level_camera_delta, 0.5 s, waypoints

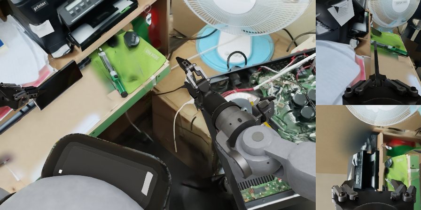R 59 812 510, -47 32 82, 28 94 -21, 89. L -329 975 548, 66 56 50, 70 -23 -67, 9. Camera 1042, 0 89 46, 100 0 0

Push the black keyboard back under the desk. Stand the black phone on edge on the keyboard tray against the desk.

R500500500500500500501 L499503500500500500515
